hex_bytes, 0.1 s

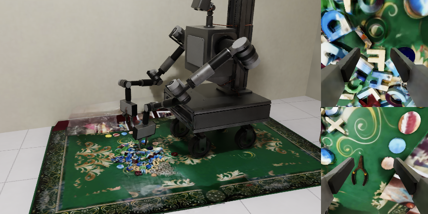R -230 832 1934, 0 100 0, -64 0 76, 55. L -120 904 1728, -12 98 17, 80 0 61, 41. Camera 945, 0 34 94, 100 0 0

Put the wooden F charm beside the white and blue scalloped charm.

8008008008008008005808008008008088057E57EE
